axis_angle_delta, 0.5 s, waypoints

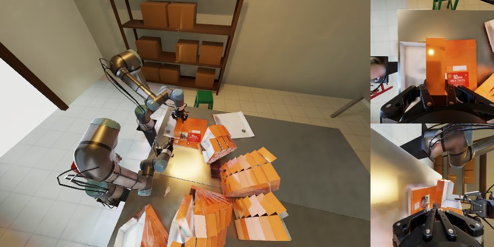R 332 144 116, -2 91 -42, -1 42 91, 0. L 360 301 172, 1 0 -100, 100 1 1, 51. Camera 543 -343 1016, -13 59 -79, 98 21 0

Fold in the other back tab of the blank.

right position: -0.7 0.4 0.5; rotation: -0.33 -0.94 0.01 0.2; gripper: 0.0
left position: 0.8 -0.4 -0.5; rotation: 0.35 0.93 -0.08 0.2; gripper: 1.1
